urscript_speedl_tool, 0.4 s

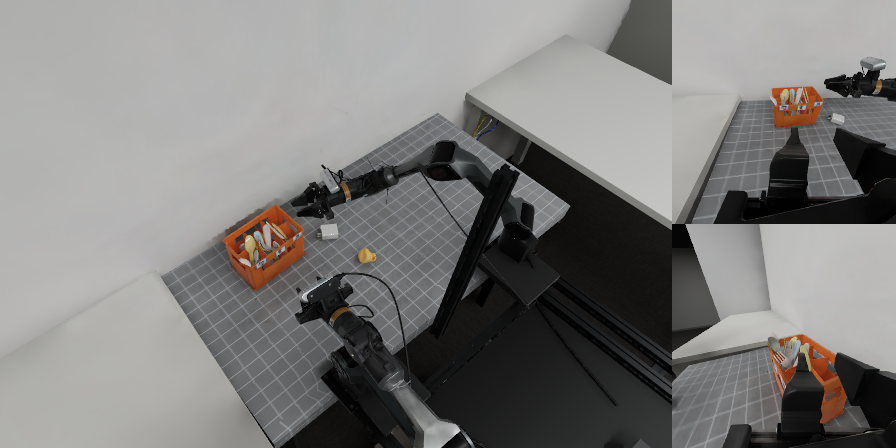R -106 1011 838, -91 4 -40, -40 10 91, 39. L -59 958 552, -51 38 77, 84 0 55, 46. Camera 1197, 0 79 61, 100 0 0

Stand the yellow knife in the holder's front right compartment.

speedl(in_tool([0.035, -0.082, -0.105, -0.79, -0.62, -0.09]), a=5) # right
rq_move(126) # right
speedl(in_tool([0.000, 0.000, 0.000, 0.00, 0.00, 0.00]), a=5) # left
rq_move(136) # left
